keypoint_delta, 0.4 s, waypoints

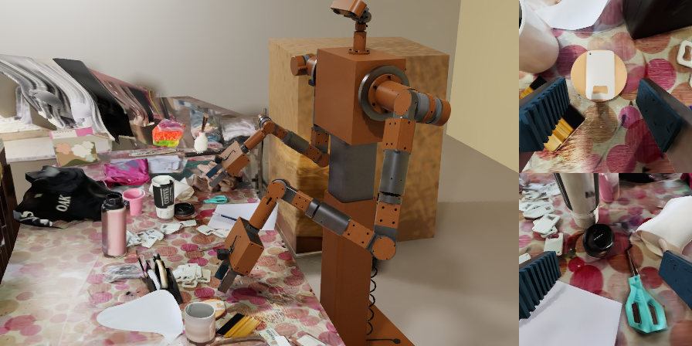R -179 785 2084, -74 65 -14, -19 -1 98, 88. L -100 813 1388, -50 86 -10, -21 0 98, 57. Camera 904, 0 34 94, 100 0 0

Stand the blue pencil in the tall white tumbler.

R503477447508518513554546515 L500502499500500504503500496
